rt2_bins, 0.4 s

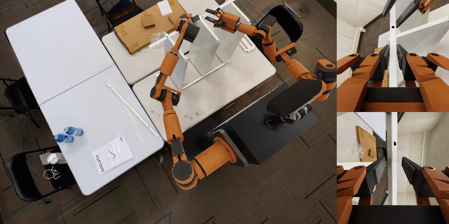R 652 -246 596, 93 27 -25, 26 0 97, 37. L 651 -147 599, 38 -64 -67, -87 -1 -49, 15. Camera 106 378 1400, 21 -13 -97, -54 -84 0

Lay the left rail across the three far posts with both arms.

0 131 127 127 127 129 127 255 128 128 128 128 128 128 255
